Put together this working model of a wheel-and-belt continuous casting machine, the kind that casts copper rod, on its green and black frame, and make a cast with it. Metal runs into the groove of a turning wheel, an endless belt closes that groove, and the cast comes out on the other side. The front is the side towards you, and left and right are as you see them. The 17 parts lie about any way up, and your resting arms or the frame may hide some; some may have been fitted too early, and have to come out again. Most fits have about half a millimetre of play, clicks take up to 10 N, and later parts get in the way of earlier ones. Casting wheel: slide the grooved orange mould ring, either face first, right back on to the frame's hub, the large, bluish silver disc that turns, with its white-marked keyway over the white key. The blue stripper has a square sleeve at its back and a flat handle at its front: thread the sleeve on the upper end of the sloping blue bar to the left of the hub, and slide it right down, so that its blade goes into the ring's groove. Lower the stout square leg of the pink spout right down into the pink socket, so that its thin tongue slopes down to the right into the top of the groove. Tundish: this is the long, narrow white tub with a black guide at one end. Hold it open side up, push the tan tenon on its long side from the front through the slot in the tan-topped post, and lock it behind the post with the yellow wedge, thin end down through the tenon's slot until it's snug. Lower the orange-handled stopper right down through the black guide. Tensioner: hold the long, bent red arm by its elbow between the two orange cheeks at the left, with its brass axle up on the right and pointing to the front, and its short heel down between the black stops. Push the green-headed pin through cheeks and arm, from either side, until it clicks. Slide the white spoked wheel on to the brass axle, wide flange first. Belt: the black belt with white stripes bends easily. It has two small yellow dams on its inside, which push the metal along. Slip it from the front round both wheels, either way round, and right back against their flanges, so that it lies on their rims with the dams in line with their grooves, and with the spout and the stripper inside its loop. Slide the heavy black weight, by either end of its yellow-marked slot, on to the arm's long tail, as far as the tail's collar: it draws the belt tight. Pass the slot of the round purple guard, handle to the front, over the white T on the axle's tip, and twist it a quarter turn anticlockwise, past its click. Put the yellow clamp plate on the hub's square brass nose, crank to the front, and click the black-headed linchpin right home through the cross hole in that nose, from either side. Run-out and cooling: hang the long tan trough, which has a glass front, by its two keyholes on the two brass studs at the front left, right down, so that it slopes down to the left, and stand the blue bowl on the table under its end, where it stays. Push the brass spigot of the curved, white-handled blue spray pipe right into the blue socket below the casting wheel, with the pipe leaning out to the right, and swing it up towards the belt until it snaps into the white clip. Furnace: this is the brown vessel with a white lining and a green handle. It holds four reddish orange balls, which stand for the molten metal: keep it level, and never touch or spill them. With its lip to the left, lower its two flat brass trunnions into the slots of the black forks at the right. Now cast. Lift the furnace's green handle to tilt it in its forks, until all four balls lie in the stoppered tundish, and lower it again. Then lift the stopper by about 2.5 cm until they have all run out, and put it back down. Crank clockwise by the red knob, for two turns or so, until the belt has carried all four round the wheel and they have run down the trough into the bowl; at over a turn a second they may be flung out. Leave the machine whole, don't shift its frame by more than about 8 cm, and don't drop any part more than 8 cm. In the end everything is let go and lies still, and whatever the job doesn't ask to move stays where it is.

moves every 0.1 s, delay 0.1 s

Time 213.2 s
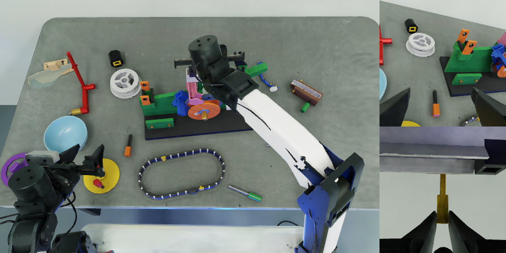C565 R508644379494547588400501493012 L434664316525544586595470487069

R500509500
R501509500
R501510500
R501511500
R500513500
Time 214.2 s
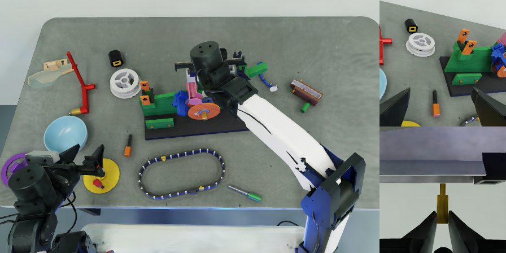C565 R508646379493544590400499493012 L434664316525544586595470487069

R500516500496500498490
R501515500496500498490
R500515500496500498490
R501516500496500498490
R501515500496500498490
R500515500496500498490
R501512500495499498490
R501509501494498498490
R501505502494497499490
R501500502495497500490
R501500501497499500490
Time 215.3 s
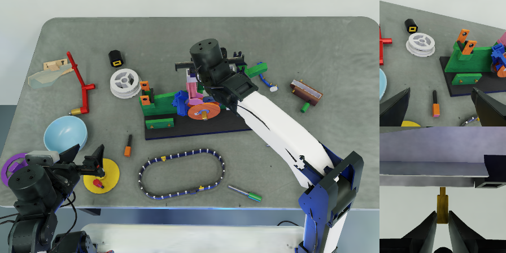C565 R508647380492548587400500490012 L434664316525544586595470487069

hold
R501504501
R501504501
R501503500
R501503500
R501503501
R501503501
R501503500
R501503500
R501503501
R500503501
R501503500
R501502500
R501502500
R501502500
R501502500
R501503500
R501502501
R501502501
R500502500
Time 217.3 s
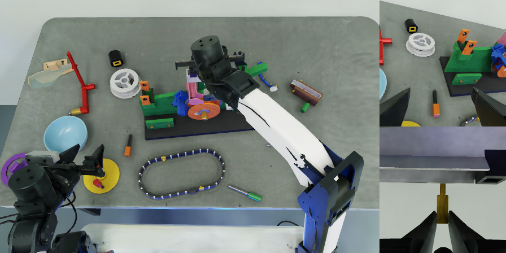C565 R508647380492549587400500490012 L434664316525544586595470487069

R500502500
R501502500
R501502501
R501502501
R501503500
R501503500501501500490
R501504500
R501502500502501500490
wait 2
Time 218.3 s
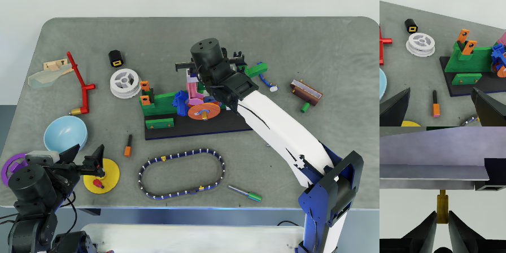C565 R508648380492548587400500491012 L434664316525544586595470487069

hold
hold
R500502500
R500505500
R501505500
R501506500
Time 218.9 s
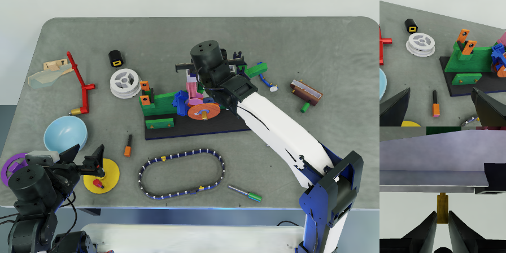C565 R508649380492547588400500491012 L434664316525544586595470487069

R500507500
R500507500
R501506500
R501507500
R500507500
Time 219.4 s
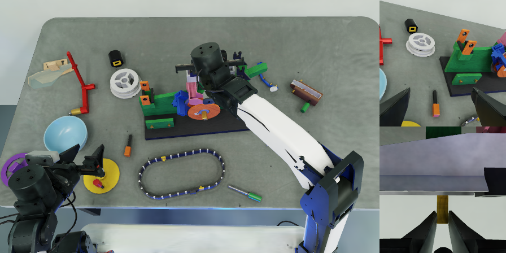C565 R508649380492546589400500491012 L434664316525544586595470487069

R500506500
R501506500
R500507500
R500507500
R501506500
R501506500
R500507500
R501507500
R501506500
R500507500
R500507500
R500506500
R500507500
R501507500
R501506500
R500506500
R500507500
R501507500
R500507500
R500506500
R500506500
R501507500
R501511499497500498490
R501514498496500498490
R501517498495500497490
R501517498495500497490
R501519497494499497490
R501521496493499496490
R501524496492499495490
R501525496492499496490
R502523496493499496490
R502522495493499496490
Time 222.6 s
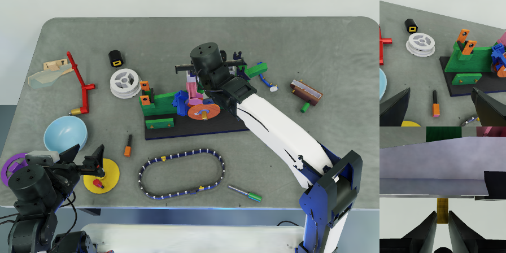C565 R508650380492547588400500491012 L434664316525544586595470487069

R501521495493499496490
R501521496493499496490
R502521495493499496490
R502521495493499496490
R502521495493499497490
R502521495493499497490
R501521495493499496490
R501521496493499496490
R502521495493499496490
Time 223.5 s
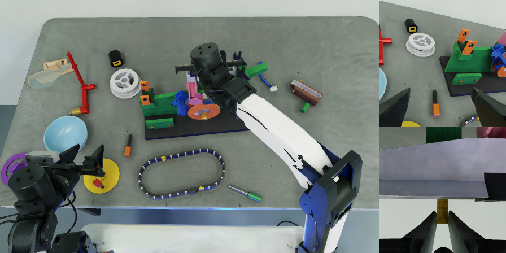C565 R508650380493547588400501491012 L434664316525544586595470487069

R502521495494499497490
R502520495494499497490
R501521496493499496490
R502521495493499496490
R502521495493499496490
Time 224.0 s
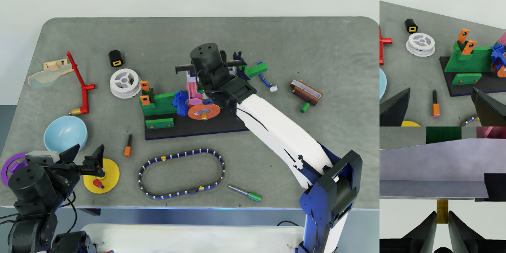C565 R508650380493547588400500491012 L434664316525544586595470487069

R502511498496500498490 L502503501498501501466
R502501500500500500490 L503506503495501502466
R502502500499500499516 L503510504493500503479
R502504500499500499516 L503510504492500504500
R502505500498500499512 L504512504490500504500
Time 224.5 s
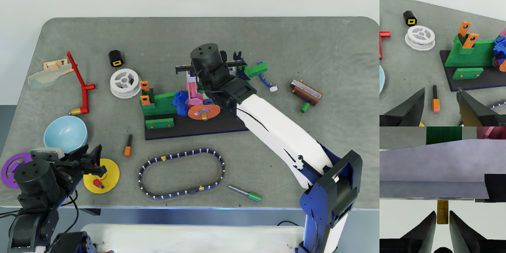C565 R508651380493547588400501492025 L436667317525551582595472488036

R501503500 L504514504488500505500
R501498492 L505518505485500506500
R501494485 L506520506484500507500
R505487478499502504540 L507522506483500508500
R508483476498504508540 L507522506482500508500
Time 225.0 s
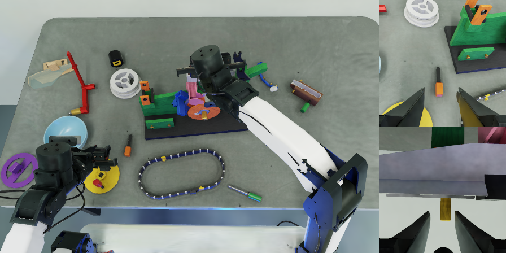C565 R509648375493547588400500492039 L440676319521572567598480491036

R514481475497507513531 L506522506482499508500
R517480474496508517511 L506521505483499507500
R512488482496506513500 L504514503489499505500
R512489483496507514500 L504514503488500505500
R515489481495508517500 L506518505485500507500
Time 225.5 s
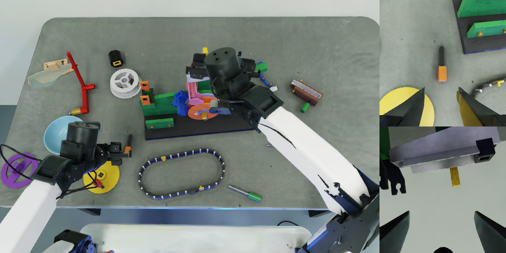C565 R516639366494548587402481503069 L443685321513587547599489494036

R519484476495510520500 L507523506482501508500
R519483476495510521500 L507523505483500508500
R520489477494510521500 L505522504486500506500
R520491477494510521500 L504522503489500505500
R520492479495511522500 L501519503493500504500
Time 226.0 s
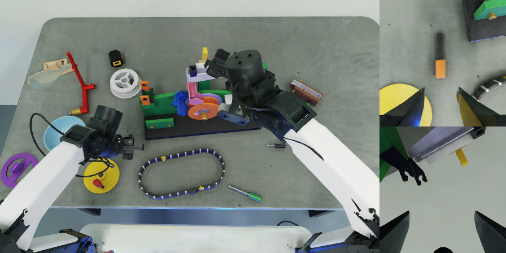C565 R526631355494550586414454521069 L446696323504597524600498494036

R519494480495511522500 L500516503497500502500
R519499484495510522500 L499509503
R519502486494510522500 L499505502
R518505488495510522500 L499502500
R517506489495510522500
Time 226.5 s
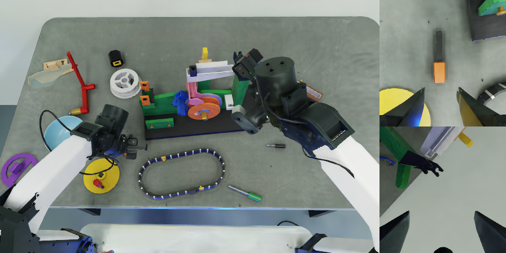C565 R536629347493552585437432537069 L446700324503597522600499494036

R515506490496510522500
R515506491496510523500
R514506490496510523500
R513506490496510523500
R512506490497509523500
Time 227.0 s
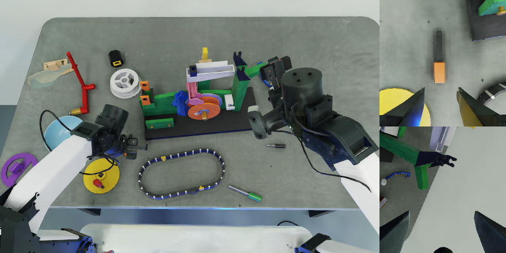C565 R545632342492554584468419549069 L446700324503598522600499494036

R512507490497510523500
R511507490497510524500
R511506489497510524500
R510506489497510524500
R509506489497510523500
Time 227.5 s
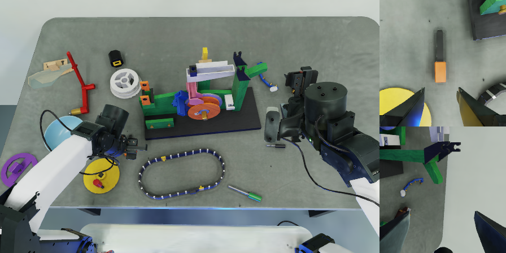C565 R552637337489554583504416555069 L446700324502598522600499494036

R509507489497509523500
R509507488498509523500
R507507488498510523500
R506508488497510524500
R507508488497510524500
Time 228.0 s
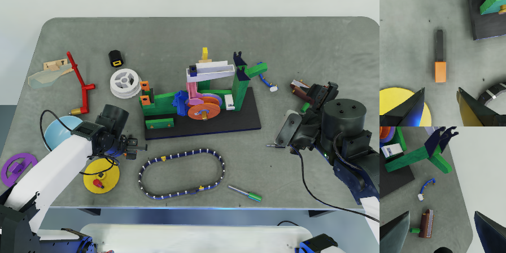C565 R558642332487554583538425554069 L446700324502598521600499494036

R506508488498510524500
R505507488498509523500
R505507488498509523500
R504508488498509523500
R503509488498510523500
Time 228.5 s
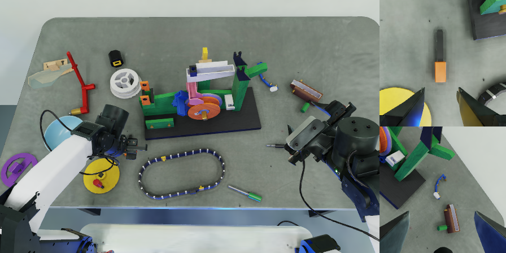C565 R562647326484552584568444547069 L446700324502598521600499494036

R503509488498510523500
R503509489498509524500
R502509489498509524500
R501508489498509523500
R501509489498509523500
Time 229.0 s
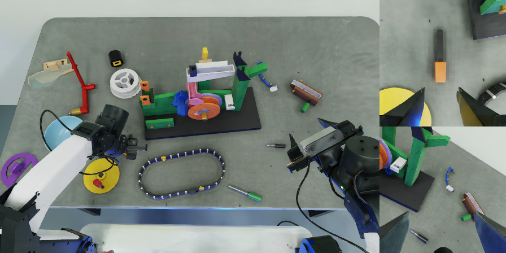C565 R564653321482550585589471535069 L446700324502598521600499494036

R502509489498509523500
R501510489498509523500
R500509490498508523500
R498505494499505516500
R498503495500504514500
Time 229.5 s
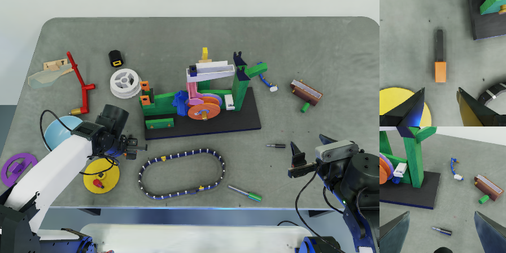C565 R566659316480548585598501522069 L446700324502598521600499494036

R498503495500504513500
R499504495500504513500
R498501497500502509500
R498500497500502509500
R498502496500502510500
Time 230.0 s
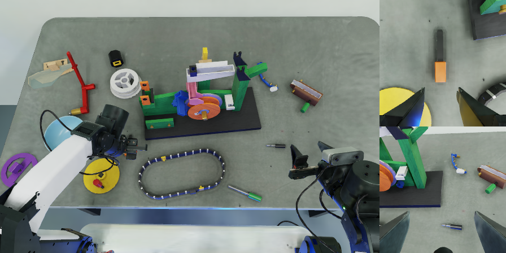C565 R567662315479547586598515515069 L446700324502598521600499494036

R498503496500503510500
R497502497501502509500
R498500497501502508500
R498498498501500506500
R497496499501499503500
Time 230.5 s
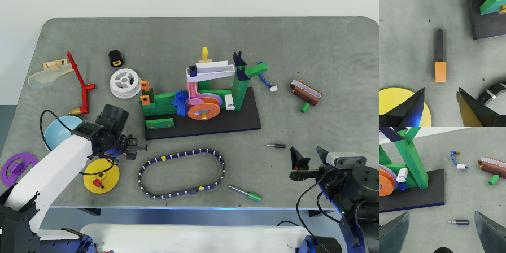C565 R567664313479545587596526510069 L446700324502598521600499494036

R496497499
R497497499
R498497500
R498497500
R498497500
R498497499
R498497499
R498497500
R498497500
R498497499
R498497499
R498497500
R498497500
R498497499
R498497499
R498497500
R498497500
R498497499
R498497499
R498497500
R498497500
R499497500
R498497499
R498497499 L500508502
R498497500 L500515505
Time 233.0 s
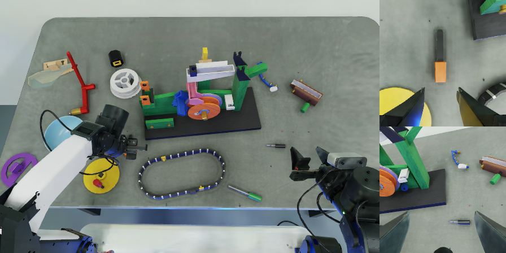C565 R567664313478545586596527510069 L446701324502598521600499494036

R498497500 L500512505
R498497499 L501510506
R498497499 L501510505
R498497500 L501512505
R498497500 L501509505
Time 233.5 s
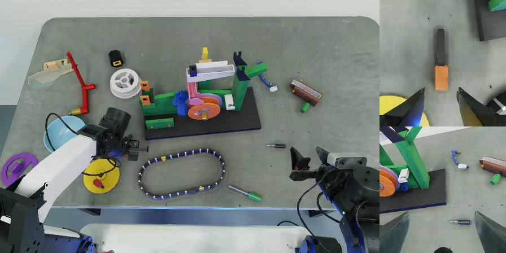C565 R567664313478545586596527510069 L446707325502598521600500495036

R498497499 L501507504
R498497499 L501506504
R498497500 L501507504
R498497500 L501507503
R498497499 L501506503
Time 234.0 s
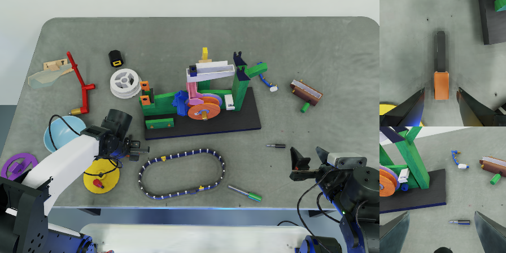C565 R567664313478545586596527510069 L446711326502598521600500495036

R498497499 L501503503500500500464
R498497500 L501501502500500500464
R498497500 L501500502501500500478
R498497499 L501499502501500500485
R498497499 L500499502501500500485
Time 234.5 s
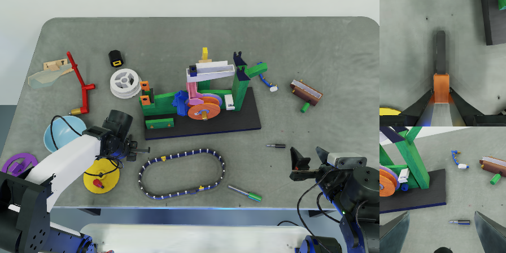C565 R567664313478545586596527510069 L446712327501598521600500495016

R498497500 L500499502501500500485
R498497500
R498497500
R498497499
R498497499
R498497500
R498497500
R498497500
R498497500
R498497500
R499498499
R499498499
R499498500
R499498500
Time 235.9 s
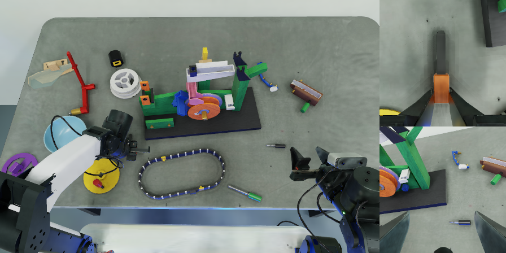C565 R566664313478545587596527510069 L446712327501598521600500495015

R499498500
R499498500
R499498500
R499498500
R499498499
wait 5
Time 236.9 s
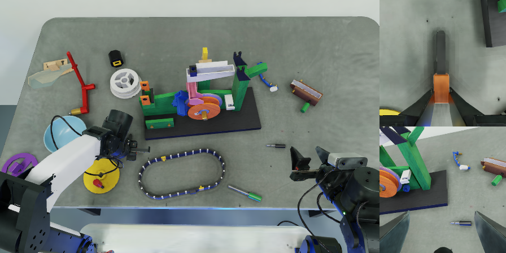C565 R566663313477544587596527511069 L446712327501598521600500495015

hold
L500491500
L500483499
L506474501500496496490
L511471502500493493490
L519464501500489488490
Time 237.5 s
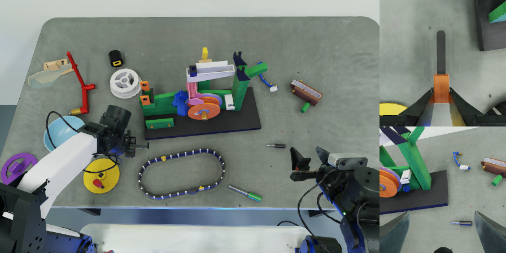C565 R566663313477544587596527511069 L447703329503597523600497499016

L523459500499486485490
L524458498498485483490
L524460497497484483490
L524462497496485483490
L524462498495485482490
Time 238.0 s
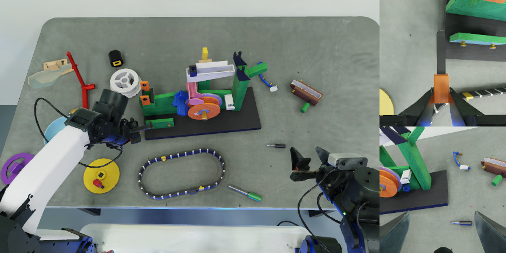C565 R566663313477544587596527511069 L458684330521594526594473522016

L525464503493486482490
L526466507492487482490
L527469512491488482490
L527471514490489482490
L526471515490489481490
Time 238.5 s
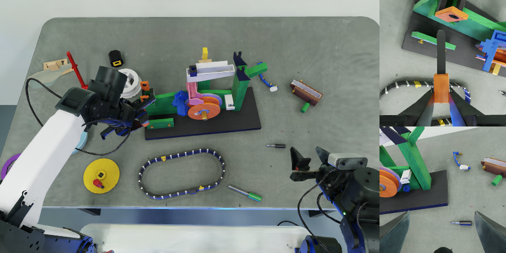C565 R566663313477544587596527511069 L470667336541588524577453543016

L525472515489489481490
L524472514488490482490
L524472514487491482490
L522472512486492482490
L521472512486492482490
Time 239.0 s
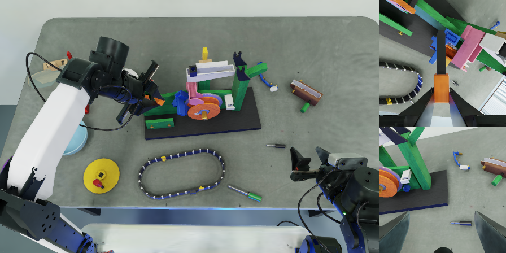C565 R566663313477544587596527511069 L481653344560577519553443563016

L521473511485492483490
L520473510485493483490
L518474508484494483490
L517474507483494483490
L516475506482495483490
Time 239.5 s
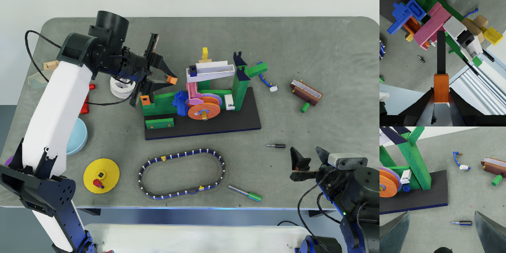C565 R566663313477544587596527511069 L489639350576563513530447579016

L515476505482496483490
L513477503481497483490
L512477502481498484490
L511478501480499484490
L510479500480500485490
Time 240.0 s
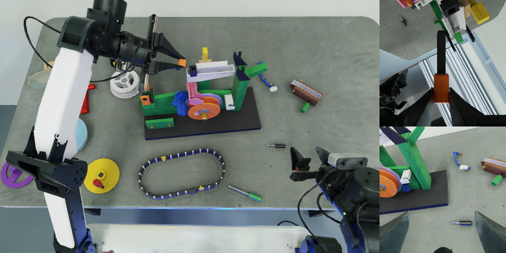C565 R566663313477544587596527511069 L495627353589545505513464592016

L508484504479499485490
L508489508479498486490
L508501520483495489490
L508511526486494493490
L506514526490493495490
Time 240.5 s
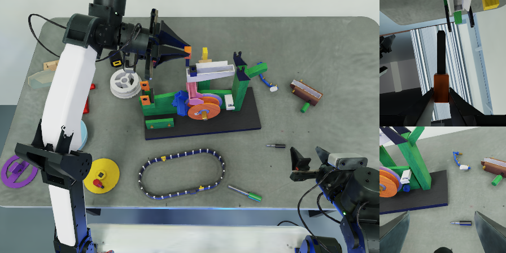C565 R566663313477544587596527511069 L498625359595530502502489599016

L504508517493495496490
L502509513495496497490
L502508509496497497490
L502509509496497497490
L501508508496497497490
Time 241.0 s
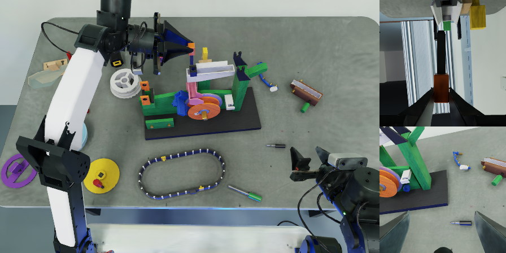C565 R566663313477544587596527511069 L500631365596527506494497600016

L501505506497497498490
L501505504
L501507502
L500509501
L500508501499500499490
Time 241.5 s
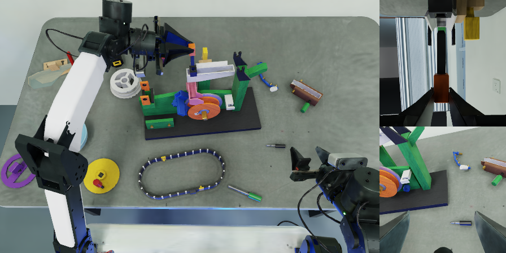C565 R566663313477544587596527511069 L500634367596526509491500600016

L500504501
hold
hold
hold
hold
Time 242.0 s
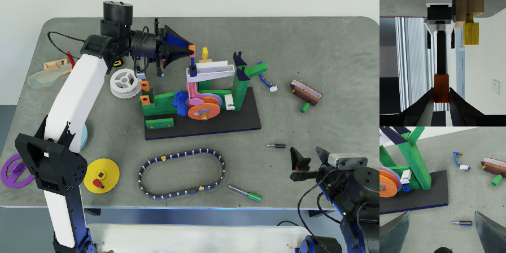C565 R566663313477544587596527511069 L500635367596525509491500600016

L501502499499500500490
L502503499499499501490
L502505500
L501505501500498502490
L501504500
L501502500
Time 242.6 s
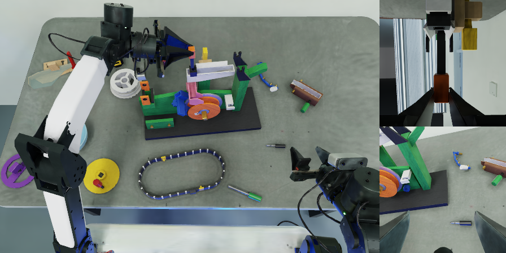C565 R566663313477544587596527511069 L500636368596527511488501599016

hold
L502501499
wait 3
L501503500
L501505500
L501507500
L500507500
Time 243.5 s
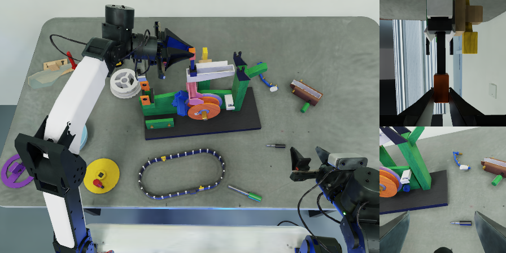C565 R566663313477544587596527511069 L500638367596527511489501599016

L500506501
L499507501
L499509501
L499508501
L499507501
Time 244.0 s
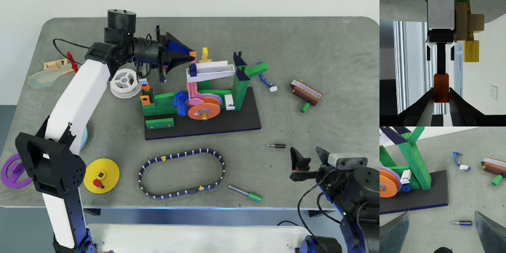C565 R566663313477544587596527511069 L501641367596527510489501599016

L499507501
L499507501
L499507501
L499507501
L499506501
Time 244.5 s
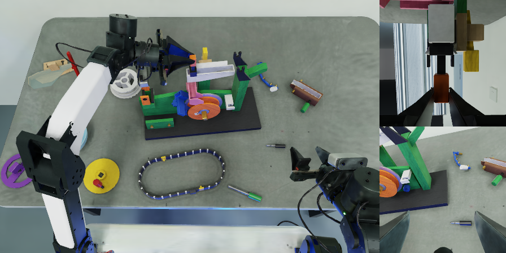C565 R566663313477544587596527511069 L501644367596527511489501599016

L499507501
L499507501
L499507501
L499507501
L499507500
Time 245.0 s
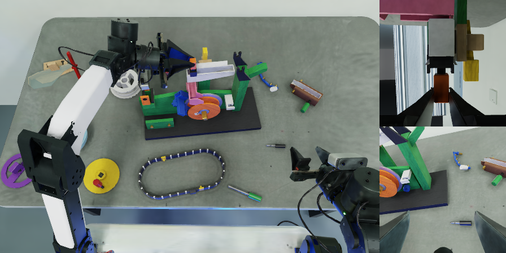C565 R566663313477544587596527511069 L501647367596527511489501599016

L499506500
L499503501
L499502501
L499502500
hold
L499502501
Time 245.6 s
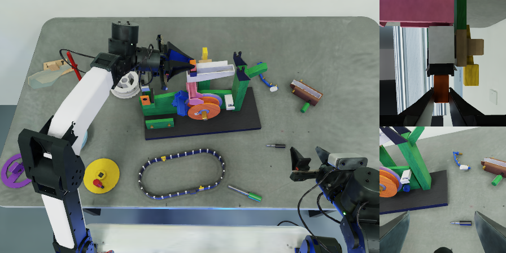C565 R566663313477544587596527511069 L501648367596527511489500599016

L499502501
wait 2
L499502500499500500515
L500502500499500500515
L500502500499500500512
hold
L492499499
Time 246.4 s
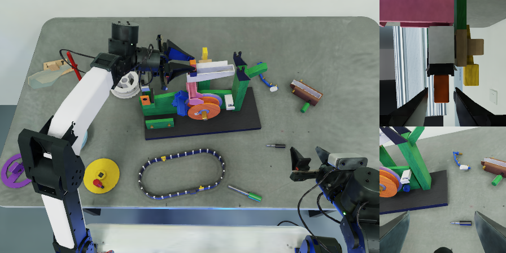C565 R566663313477544587596527511069 L501648367596527511489500599029

L484497498
L479495498503500502537
L481492497508501504537
L486493499513501508523
L491493500516501511505
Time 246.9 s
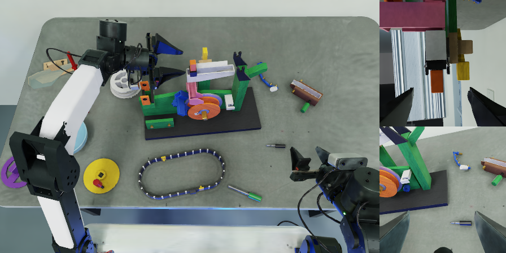C565 R566663313477544587596527511069 L493647368594531513488494599065

L493496502518500513500
L494498502518501514500
L495500503518501515500
L495502504518502515500
L492506507517502516500
